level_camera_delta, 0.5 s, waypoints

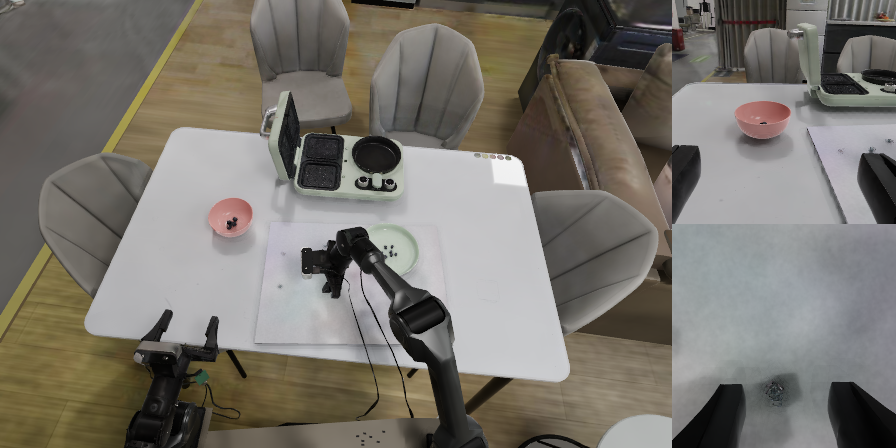R 0 977 482, -27 96 2, -7 -4 100, 43. L -290 836 310, 12 7 99, 99 2 -12, 84. Camera 1029, 2 83 56, 100 -3 0

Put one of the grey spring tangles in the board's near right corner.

R501505495495501501499
